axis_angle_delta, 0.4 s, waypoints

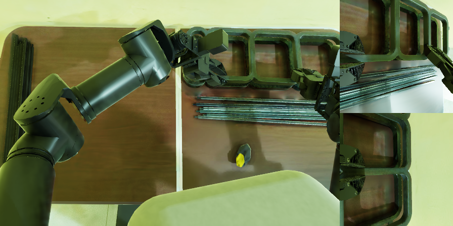R 555 -337 62, 70 1 -71, 2 -100 0, 16. L 513 -98 62, 1 -70 -71, -100 -1 0, 16. Camera 152 49 846, 29 2 -96, 7 -100 0

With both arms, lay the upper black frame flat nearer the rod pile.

right position: -3.1 13.3 0.1; rotation: 0.02 -0.01 1.00 24.5; gripper: 0.0
left position: -12.5 9.3 0.1; rotation: -0.03 -0.01 1.00 24.6; gripper: 0.0
